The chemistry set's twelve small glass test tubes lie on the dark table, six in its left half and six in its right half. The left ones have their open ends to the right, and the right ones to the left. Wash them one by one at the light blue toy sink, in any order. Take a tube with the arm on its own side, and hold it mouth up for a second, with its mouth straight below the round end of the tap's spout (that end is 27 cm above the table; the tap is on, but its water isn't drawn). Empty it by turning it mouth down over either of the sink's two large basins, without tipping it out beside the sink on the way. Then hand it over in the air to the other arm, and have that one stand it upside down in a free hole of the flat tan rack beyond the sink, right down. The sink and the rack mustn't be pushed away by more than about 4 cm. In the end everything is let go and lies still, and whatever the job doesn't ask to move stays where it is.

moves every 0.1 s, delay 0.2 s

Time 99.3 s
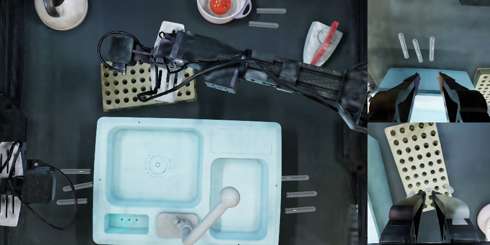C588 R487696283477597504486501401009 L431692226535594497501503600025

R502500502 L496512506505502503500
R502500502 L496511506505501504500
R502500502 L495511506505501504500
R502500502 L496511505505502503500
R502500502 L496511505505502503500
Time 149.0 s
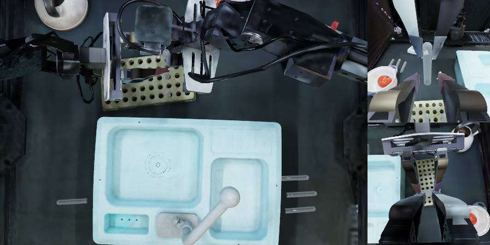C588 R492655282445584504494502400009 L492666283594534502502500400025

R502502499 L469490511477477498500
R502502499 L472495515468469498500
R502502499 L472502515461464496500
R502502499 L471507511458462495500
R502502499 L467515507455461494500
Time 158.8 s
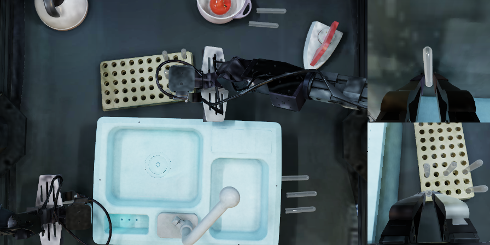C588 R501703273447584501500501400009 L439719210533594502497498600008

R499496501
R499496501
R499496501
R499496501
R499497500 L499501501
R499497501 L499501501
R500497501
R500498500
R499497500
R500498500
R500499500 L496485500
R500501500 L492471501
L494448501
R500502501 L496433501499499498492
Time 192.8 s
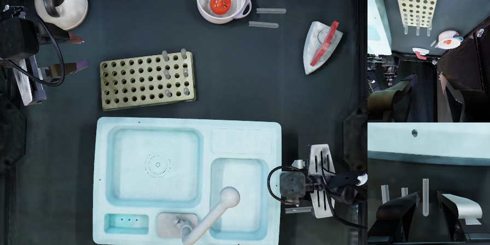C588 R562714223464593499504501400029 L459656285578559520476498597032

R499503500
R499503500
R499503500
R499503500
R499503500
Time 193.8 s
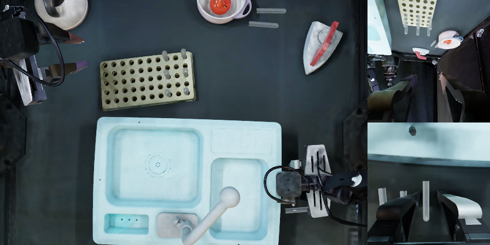C588 R561717223464593499504501400029 L459656285578559520476498597032

R499503499
R500500500
R500500500
hold
hold
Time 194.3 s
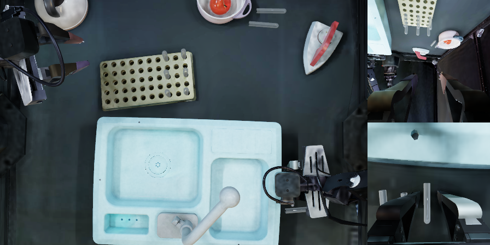C588 R560717222464593499503500400030 L459656285578559520476498597032

hold
R502501500
R503502500
R502501499501499500470
R502501499501499500470
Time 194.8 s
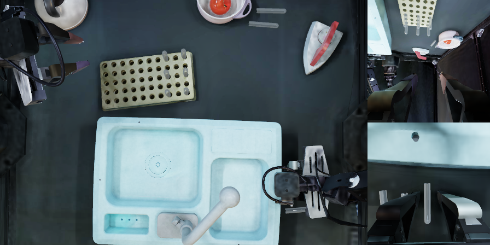C588 R560717222464593499503501400029 L459656285578559520476498597032

R503501499500499500484
R503501499500499500492
R502501499500499500492
R503501500500500500492
R503501500
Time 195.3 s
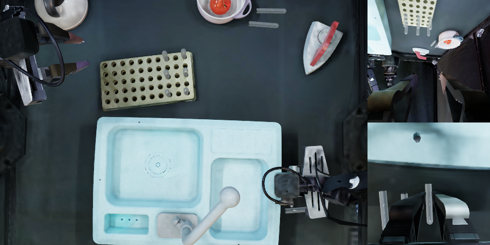C588 R560717222463593500504501400009 L459656285578559520476498597032

R504502499
R503501499
R504502499
R504502500
R504502499
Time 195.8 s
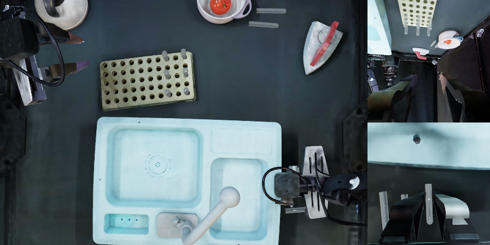C588 R560717222463593500503501400009 L459656285578559520476498597032

R504502500
R504502500
R504502500
R504501499
R505502500
R504502500
R504502500
R504502500
R504502500
R504502500
R504501500
R504502500
R504502500
R504502500
R504501500
R504502500
R504501500
R504501500
R504501500
R507487501
R510473501
R509451499
R505436497500501501492
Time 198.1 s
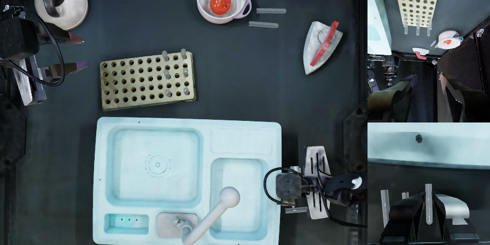C588 R562713223464593500504502400009 L459656285578559520476498597032

R503433492497500503492
R502436489495498505492
R489447482490494511492
R476457476485492517492
R460463475482492525492
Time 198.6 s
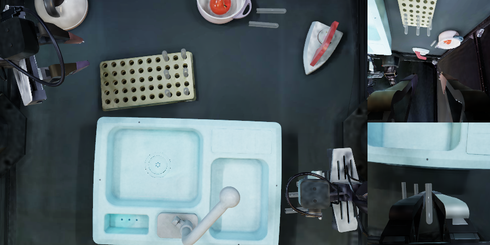C588 R563687220458591495506497400009 L459656285578559520476498597032

R448463477481494532492
R446462484483496536492
R449461491485498537492
R455466497489500535492
R459472502491502533492
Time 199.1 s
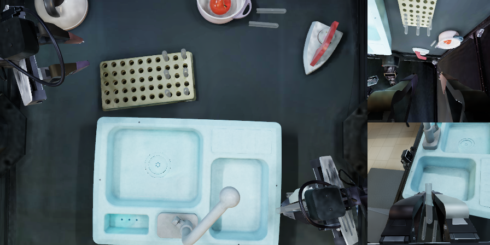C588 R544670211424557469523479405009 L459656285578559520476498597032

R466484504494503529492 L519494501500503499500
R471492505496503526492 L538489502500507497500
R478498509498505523492 L560487501501510496500
R483501512500506523492 L572487499501511495500
R491500517502508523492 L578492496501511495500
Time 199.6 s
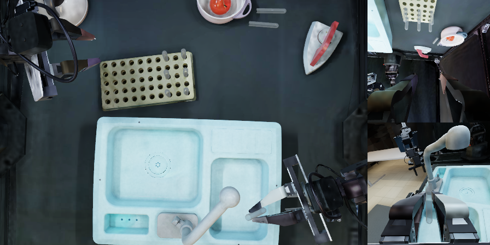C588 R529663212407516467530482406009 L469654286580558516481499598032

R497499521503509523492 L579496494501511494500
R503498523504509521492 L562499494500508495500
R507497524505509520492 L545499493500505496500
R509496520505508516492 L524496495500502497500
R510497516504507512492 L511494496
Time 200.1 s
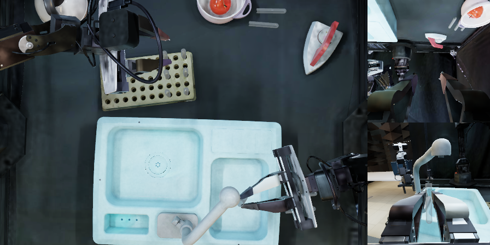C588 R527663219403485478523495403009 L499655284584554505495499600032

R507499510502504507492 L504493497
R505500505501502503492 L502492498
R503501503 L502492497
R503501503 L502492497
R503501503 L502493497
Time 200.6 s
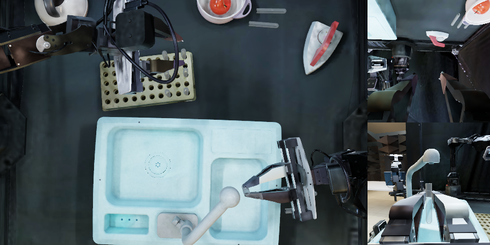C588 R529662223405475483517500402009 L501656284584553505495500600032

R503501503 L502493497
R503501503 L501493497
R503501502 L501493497
R503501503 L501493497
R503501503 L501493497
R503501502 L501493497
R503501502 L501493497
R503501503 L501494497
R503501502 L500495499
R503501503 L500495500
R503501502 L499496500
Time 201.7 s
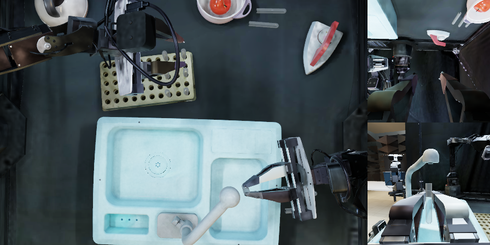C588 R529662223405475483517500401009 L501655284585553504496499600032

R503501502 L499496500
R503501502 L499496500
R503501503 L500496499
R503501502 L499496500
R503501502 L499497500
R503501502 L499497500
R503501503 L499497500
R503501503 L500497499
R503501502 L500498500
R503501502 L500498500
R493498500 L499498500
R473492498
R465488497 L500498500
R477490499
R491495500
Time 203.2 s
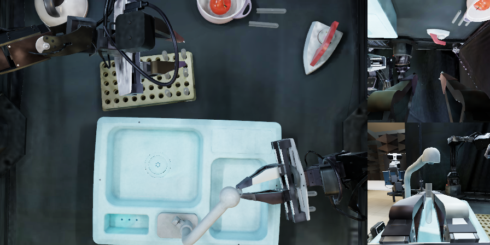C588 R522661222404476484517500401009 L501654284585552504496499600032

R498497500
R499497501
R499497501
R499497501
R499497500
R500497501
R500497501
R500497501
R500498501
R500497501
R500497501
R500497502
R500496501
R500496501
R500497501
R500498502
R500497501
R500496501
R500497501
R500497501
R500497501
R500496501
R500496501
R500497501
R515497500512501500492
R528498499524501498492
R534500496538499499492
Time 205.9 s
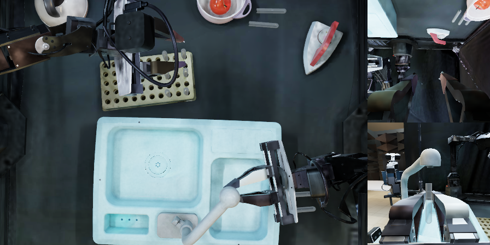C588 R521660222404477483516505401009 L501654284585552504496499600032

R531503492546498500492
R520505494552498503492
R512506495554497504492
R506505498555498506492
R504505499555497507492
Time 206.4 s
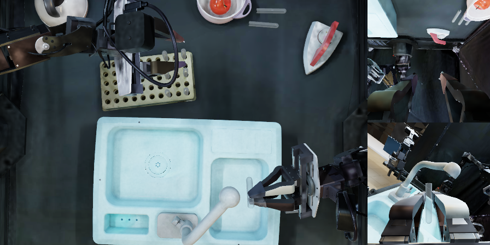C588 R531662219405491470515571432009 L501654284585552504496499600032

R502503499554495509492
R500500501553494510492
R500498499553492512492
R500497497553490513492
R500498496552489514492
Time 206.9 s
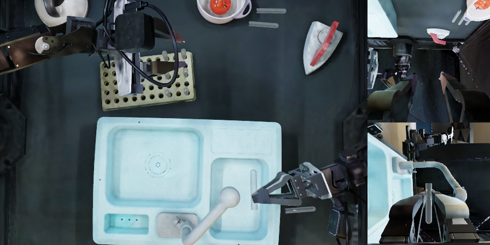C588 R533665219408508462502599514009 L501654284585552504496499600032

R499498497552488515492
R499498499552487515492
R498497502552487516492
R497496506549489515492
R497496508545490514492
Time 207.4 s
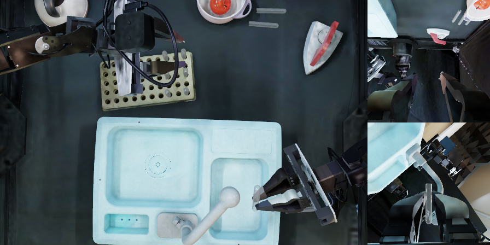C588 R533666219413522456472552581009 L501654284585552504496499600032

R497496508536493511492
R497496508527495509492
R497496505515497505492
R497495503506499503492
R497495502
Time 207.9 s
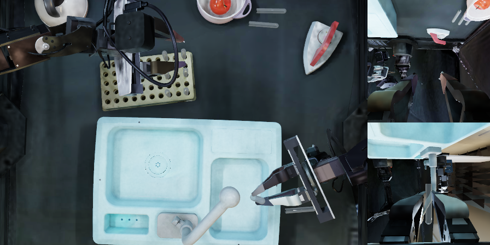C588 R532666222414531460458501591009 L501654284585552504496499600032

R497495502
R498495501
R498496501
R493495519500505501492
R488494538501509500492
R485495559501515499492
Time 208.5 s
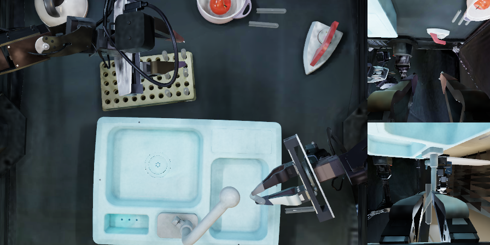C588 R532665223413531461459499591009 L501654284585552504496499600032

R487496569502517499492
R485498571501517498492
R481498571501516498492
R476498569500514498492
R472498569500514499492
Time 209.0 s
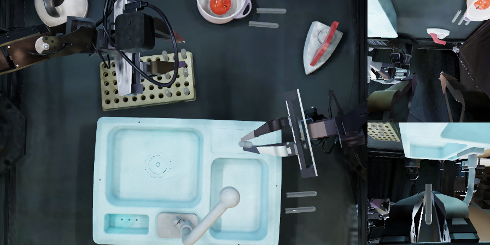C588 R526665252407534484483498598009 L501654284585552504496499600032

R472499565500513500492
R473500560500511501492
R479499548500509502492
R485499539500507502492
R491497522500504502492
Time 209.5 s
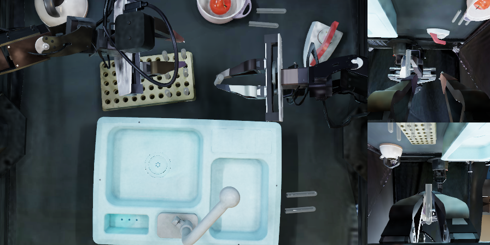C588 R515667279407536501501500600009 L501654284585552504496499600032

R495495511
R497493504
R498493503
R498494502
R499495502
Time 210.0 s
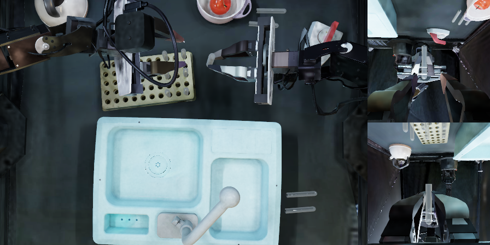C588 R513668284407536503504500600009 L501654284585552504496499600032

R498493502
R498494502
R499495502
R499494502
R498493502
R498494502
R499494502
R499494502
R499494502
R499495502
R498494502
R499494502
R499494502
R499494502
R498493502
R498494501
R499494502
R499494501
R499494502
R499494502 L508500491498505506500
R499494502 L515499483496510512500
R499494501 L518504483497510522500
R499494502 L517510488499507530500
R499494502 L512511502503500530500
R499494502 L508510513506494528500
R499494502 L511507514506494518500
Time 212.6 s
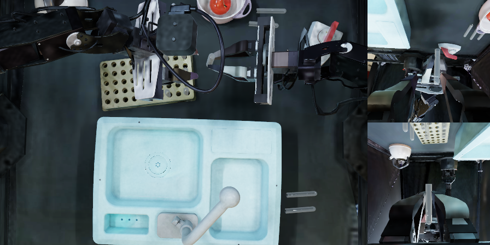C588 R513668284407536503504500600009 L508656278564576494503506600032

R498494502 L516507510505497510500
R499495501 L516505504503499504500
R499496500 L514503502
R500496501 L508500501501500500494
R500496501 L504499501500500500494
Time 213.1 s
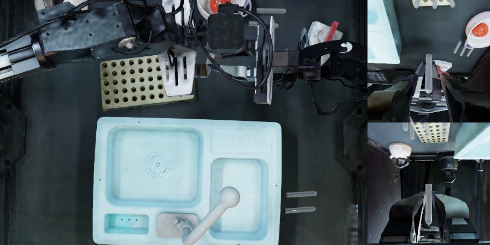C588 R513667284407536504504500600009 L513659282550586501497500600032

R500496501 L502499500
R499496500
R500496501
R500496501 L502498500
R499496500 L502498500500500499474
R499496500 L501499500500500499474
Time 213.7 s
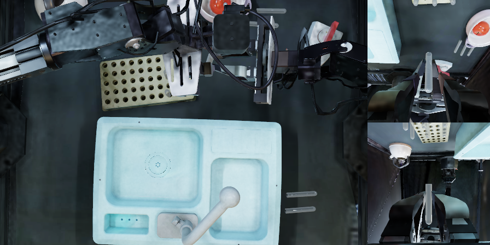C588 R513667284407536504504500600009 L514659282550587501497500600026

R500497500 L501499500500500500488
R500497500 L501500500500500500493
R500497501 L501499500500500500493
R500497500 L500500501501500500493
R500497500
R500497500
R500497500
R500497500
R500497500
R500497500
R500497500
R500497500
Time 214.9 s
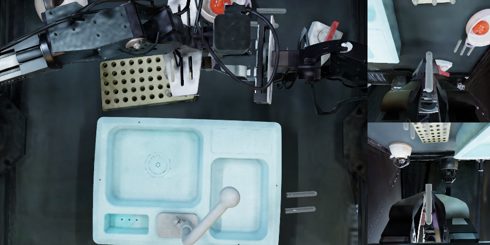C588 R513667284407535504504500600009 L514659282550586502497499600008

R499497500
R500498500
R499498500
R499497500
R499498500
R499498500
R499498500
R499498499
R499498499
R499498499
R500498500
R499498499
R499498499
R499498499
R499498499
R500498500
R500498500
R499498499501500500517
R500498500501500500517
R500499500501500500513
R500503500
R500504499
R500504499
R500505499
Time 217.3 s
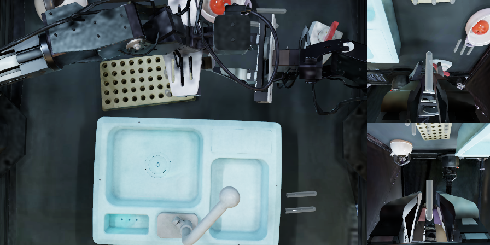C588 R513665285406534505505499600024 L514659282550586502497499600008

R512500498
R523496497
R532494502493506499500
R534496506487512499500
R529501510477522501500
R524506514468530502500
R523512512460535504500 L488513507499498506493
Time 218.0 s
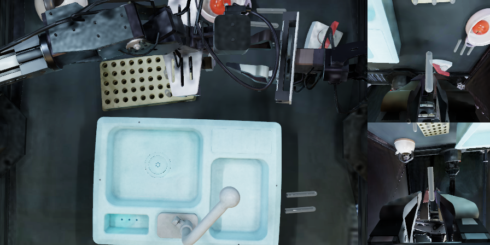C588 R524658286406531513517513598024 L514659282550586502497499600008

R524517509456537505500 L476528514499497513493
R528524505454538505500 L459541522499496520493
R532530502454538505500 L448549529499495525493
R536536494453538504500 L446552527499495524493
R539540489453538504500 L448551523499495522493
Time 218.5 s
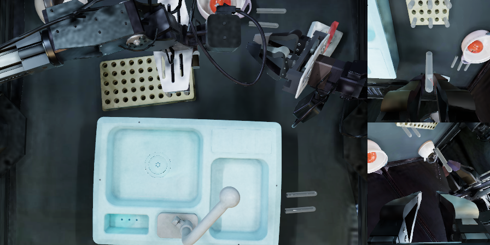C588 R534661289417539540555569547024 L502670286532595502494500600008

R537543477454535502500 L459549516499496515493
R535544468455533501500 L467548511499497510493
R526541451457528500500 L480545507500499503493
R518536440459523500500 L489542505501500498493
R513529428463517499500 L494534503501500497493
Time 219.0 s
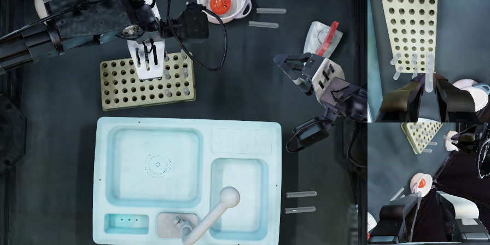C588 R547673277435563543549577460024 L485690292513599502489500599008

R513525423465514498500 L495527503501500497493
R519521421469513495500 L497517502
R524518423471513493500 L497510502
R533514428475514491500 L497506503
R539511434477515490500 L498504503
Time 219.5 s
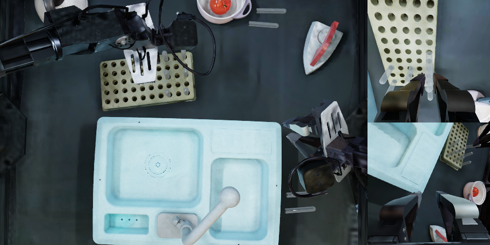C588 R553680242443580515533539414024 L484699293517598503489499599008

R546510444482515488500 L498504503
R549509451485515487500 L498504503
R545511464490513488500 L498504503
R540514473493512490500 L498504503
R521522486498508494500 L497505503
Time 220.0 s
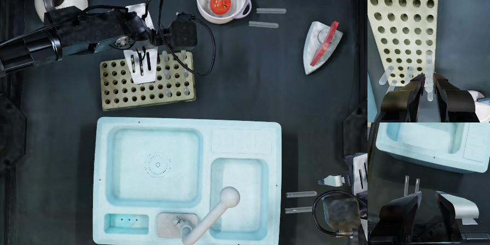C588 R573682216459591497513503401024 L484699292517598503489499599008

R505530496502503496500 L498503502
R496532505505502498500 L499502501
R494528507505502498500 L499502501
R496520507505501499500 L499502501
R498513507504501499500 L499502501
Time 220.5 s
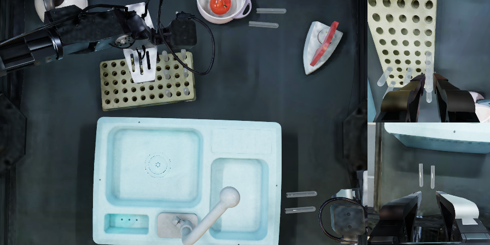C588 R577690211463593494507497400024 L484700293517599503489499599008

R500510508504500499500
R500509508505500499500 L499502501
R500509508505501499500
R500509508505500499500
R500509508505500499500
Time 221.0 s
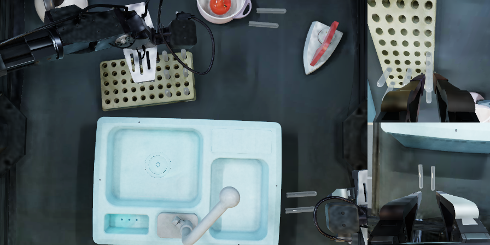C588 R576691211463593494507497400024 L484700293517599503489499599008

R500509508505500499500
R501509508504500499500
R501509508504500499500
R500509508505500499500
R500508507505500499500
R500508507504501499500
R500508507505500499500
R500507507504500499500
R500508507505500499500
R500508507504501499500
R500508507504500499500
R500507507504500499500
R500508508505500499500
R500508507505500499500
R500508507505500499500
R500508508505500499500
R500508508505500499500
R500508508505500499500
R495522509505500498500 L501502499
R490536510506500498500 L500505499
R488543512507500498500 L500507500500500499493
R488545513507500498500 L499509499
R489544512506500498500 L499509499499500498493
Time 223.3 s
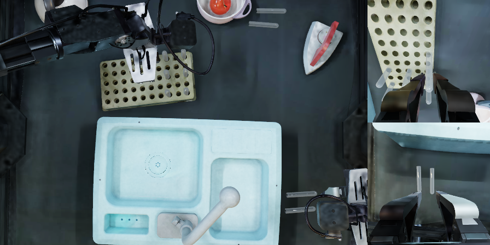C588 R573699211464593496506498400024 L484701293517598503489499599008

R494532511505500498500 L499506499
R497527511504500498500 L500506500
R498526510504499498500 L499506500500499498493
R499526511505500497500 L499506500501499496493
R500522510504500497500 L498505500501500494493
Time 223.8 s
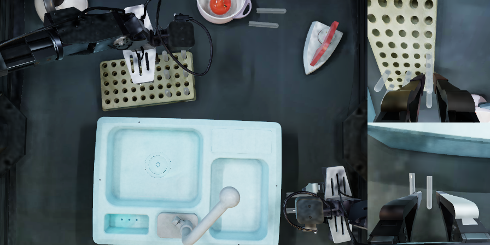C588 R567710212464593498507501400024 L484703293520598503489499599008

R502519510504500498500 L496502500501500489493
R502516509503500498500 L496497501502499484493
R504514509504499498500 L496496502502498482493
R505514510504499498500 L496496501502498482493
R505513510504500498500 L496498500502498484493
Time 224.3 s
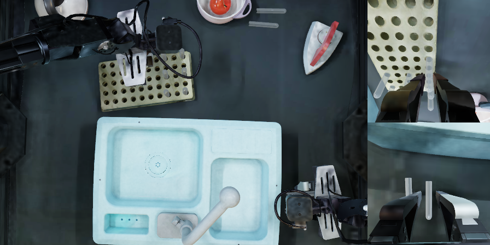C588 R565715212464593499507501400024 L482706293535594504490499599008

R505512511503500497500 L497499500501498486493
R506511510503500497500 L498500500500498492493
R506509510503500498500 L499501501500497496493
R507508510504499498475
R508508510504500497475
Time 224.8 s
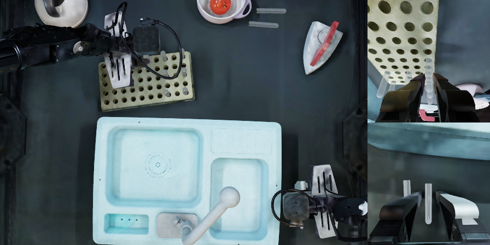C588 R565717212464593498507501400024 L481706293550587506489499599008

R508508509504500497488
R508509510504500497492
R507508510504500497492
R508508509504499497492
R506506507503500498492 L501498499
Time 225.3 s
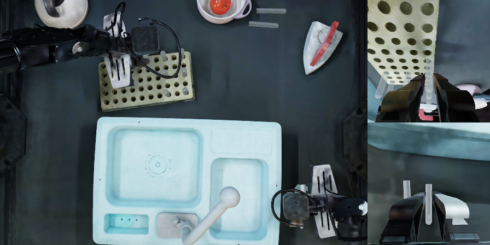C588 R565717212464593499507501400009 L481706293550586507488499599008

R505504505502500499492
R504503503501500499492
R503503502
R503503503
R503503503
R504504504
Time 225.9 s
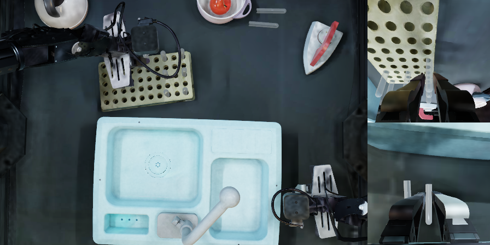C588 R565717212464593498505500400009 L481706293550586507488499599008

R503503504
R503504505
R503504505
R504504504
R503504504
R504504505
R504504505
R503504504
R504504505
R504504505
R504504505
R504504505
R503504504
R503504504
R503504504
R504504505
R504504505
R504505505
R504505505
R504505504
R504505505
R504504505
R504504505 L500501500
R504505505 L500503500
R504505505 L500504500
R504505505 L500505500
R504505505 L499506500
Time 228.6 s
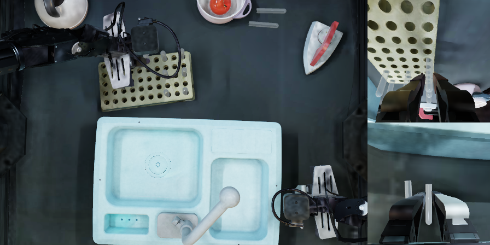C588 R565716212464593498505500400009 L481706293551586507488499599008

R503504505 L499508500
R504505505 L499508500
R504505505 L498509500
R504505505 L498509500
R504505505 L499510500
